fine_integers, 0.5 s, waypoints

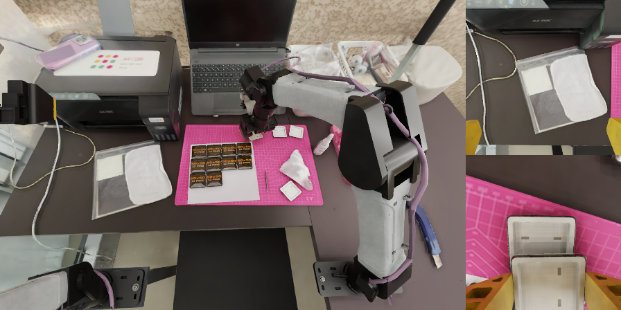R 436 -95 30, 18 7 -98, 30 -95 -1, 48. L 285 358 313, 47 2 -88, 2 -100 -1, 94. Camera 56 0 562, 48 -3 -88, -3 -100 2
43562,-9484,3030,-30534,-4746,-2896,4833,28527,35756,31260,-30331,-211,-7552,9437

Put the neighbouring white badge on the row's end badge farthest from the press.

44447,-8692,3708,-30620,-4234,-3832,4568,28522,35752,31260,-30333,-210,-7551,9440
